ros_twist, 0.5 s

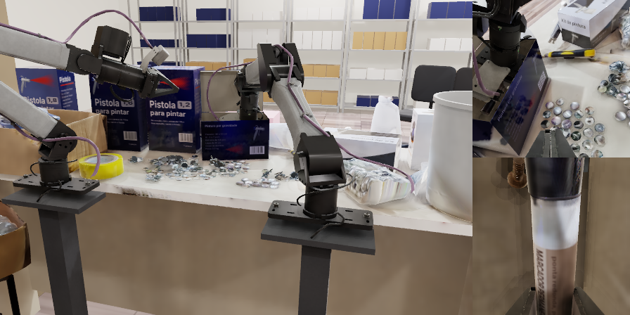R 532 -20 41, 41 16 -90, 85 30 44, 18. L 235 103 247, 62 -72 -32, -79 -59 -19, 0. Camera -741 -349 392, 92 26 -30, 27 -96 0

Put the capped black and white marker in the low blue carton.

right_twist: {linear: {x: 0.000, y: 0.001, z: -0.001}, angular: {x: 0.00, y: -0.01, z: 0.00}}
right_gripper: {position: 0.032}
left_twist: {linear: {x: 0.000, y: 0.000, z: 0.000}, angular: {x: 0.00, y: 0.00, z: 0.00}}
left_gripper: {position: 0.000}
